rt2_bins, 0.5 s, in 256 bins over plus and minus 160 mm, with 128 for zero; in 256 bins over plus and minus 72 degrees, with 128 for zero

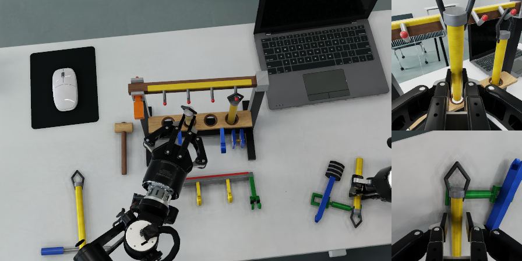R 326 -345 20, 8 26 -96, 27 92 27, 29. L 468 36 214, 90 -40 -18, -42 -90 -10, 16. Camera 93 54 1212, 33 -3 -94, -9 -100 0

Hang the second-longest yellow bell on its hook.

0 128 128 128 128 128 128 168 133 128 112 128 133 128 255
